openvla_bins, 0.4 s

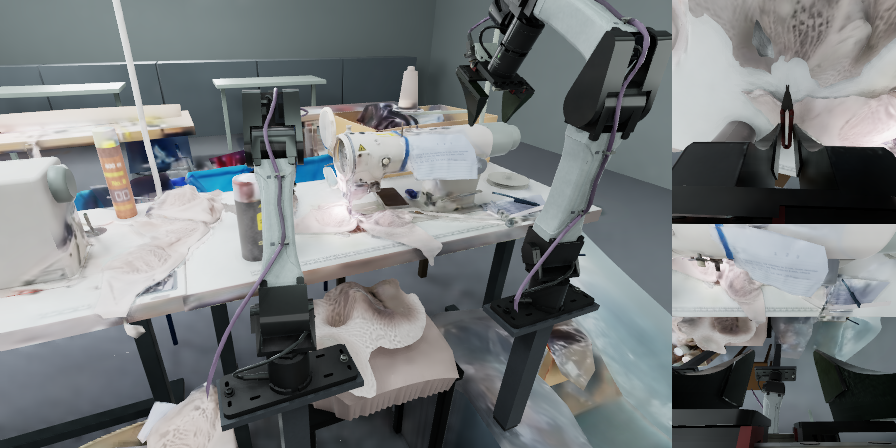R 337 -238 827, -17 57 80, 94 -16 32, 87. L -156 -34 978, -23 71 67, 77 -29 57, 17. Camera 480, 0 -89 -46

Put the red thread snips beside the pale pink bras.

128 128 128 128 128 128 255 88 130 128 128 146 138 1
